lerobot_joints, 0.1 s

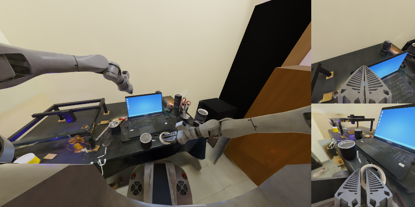R joints -3 -67 -126 -110 57 3 13, 210 -44 43, 28 74 -61, 94 -35 0, 18. L joints -24 56 112 -95 -122 31 37, 501 247 292, 73 -3 -69, -10 -99 -6, 0. Base. Camera -236 26 613, 86 0 -51, 0 -100 0
{"right_j1.pos": -3.1, "right_j2.pos": -67.1, "right_j3.pos": -126.4, "right_j4.pos": -109.6, "right_j5.pos": 56.9, "right_j6.pos": 3.4, "right_j7.pos": 13.5, "right_grip.pos": 15, "left_j1.pos": -24.0, "left_j2.pos": 55.5, "left_j3.pos": 112.2, "left_j4.pos": -95.1, "left_j5.pos": -121.5, "left_j6.pos": 30.7, "left_j7.pos": 37.4, "left_grip.pos": 0, "forward.pos": 0.0, "left.pos": 0.0, "turn_left.pos": 0.0}

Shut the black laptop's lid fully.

{"right_j1.pos": -3.2, "right_j2.pos": -67.1, "right_j3.pos": -126.5, "right_j4.pos": -109.6, "right_j5.pos": 56.5, "right_j6.pos": 3.5, "right_j7.pos": 13.5, "right_grip.pos": 15, "left_j1.pos": -20.7, "left_j2.pos": 54.6, "left_j3.pos": 111.5, "left_j4.pos": -92.7, "left_j5.pos": -121.5, "left_j6.pos": 24.5, "left_j7.pos": 38.8, "left_grip.pos": 0, "forward.pos": 0.0, "left.pos": 0.0, "turn_left.pos": 0.0}
